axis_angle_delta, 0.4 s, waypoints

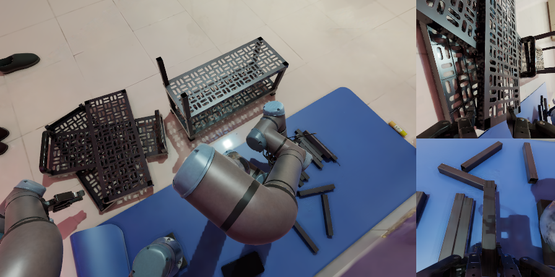R 71 -406 67, -50 -5 -87, -11 99 0, 22. L 369 403 123, 3 -81 -59, -9 -59 80, 48. Camera -2 24 1003, 34 -20 -92, -51 -86 0

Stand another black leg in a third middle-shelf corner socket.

right position: 0.1 0.0 4.6; rotation: -0.31 -0.87 -0.38 0.3; gripper: 0.0
left position: 0.0 0.0 0.0; gripper: 4.9
